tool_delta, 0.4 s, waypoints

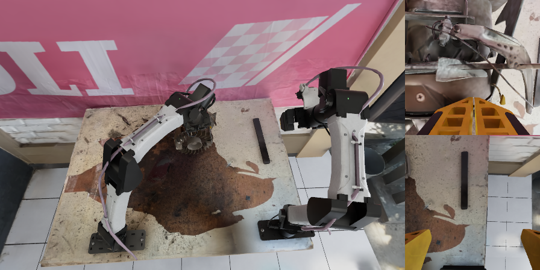R 315 597 453, -3 89 46, 100 -1 8, 94. L -23 721 539, 14 90 42, 96 -23 16, 0. Camera 917, -2 83 56, 100 2 0

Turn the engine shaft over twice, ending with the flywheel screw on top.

R500500500500500500500 L519470469504501503500
